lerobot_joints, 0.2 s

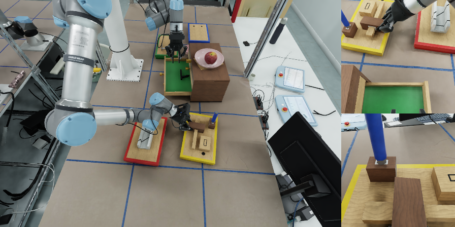R joints 39 -100 95 -31 76 70, 525 -565 72, 68 -6 -73, -12 -99 -3, 43. L joints -28 -160 -82 -98 -114 6, 410 -225 289, 3 -44 -90, -100 -7 0, 35. Camera 415 -1131 1006, -2 57 -82, 100 5 1
{"right_j1.pos": 39.4, "right_j2.pos": -99.8, "right_j3.pos": 95.4, "right_j4.pos": -31.1, "right_j5.pos": 75.9, "right_j6.pos": 69.7, "right_grip.pos": 49, "left_j1.pos": -27.9, "left_j2.pos": -160.0, "left_j3.pos": -81.6, "left_j4.pos": -98.5, "left_j5.pos": -113.7, "left_j6.pos": 6.2, "left_grip.pos": 40}

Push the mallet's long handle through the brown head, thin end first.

{"right_j1.pos": 39.3, "right_j2.pos": -99.7, "right_j3.pos": 95.4, "right_j4.pos": -31.0, "right_j5.pos": 75.8, "right_j6.pos": 69.7, "right_grip.pos": 69, "left_j1.pos": -27.9, "left_j2.pos": -160.0, "left_j3.pos": -81.6, "left_j4.pos": -98.5, "left_j5.pos": -113.7, "left_j6.pos": 6.2, "left_grip.pos": 40}
